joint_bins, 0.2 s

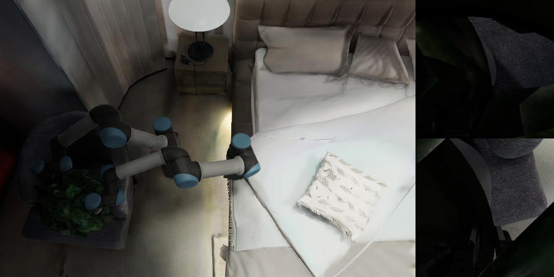R joints -59 -24 32 -113 -91 135, -601 478 612, -12 23 -97, -25 -95 -19, 16. L joints -58 -54 84 -119 -75 -42, -534 726 623, -21 -14 -97, 24 95 -19, 15. Camera -804 -236 2303, 45 11 -89, 23 -97 0

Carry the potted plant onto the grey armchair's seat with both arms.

128 128 129 127 128 128 1 128 129 128 127 128 128 1
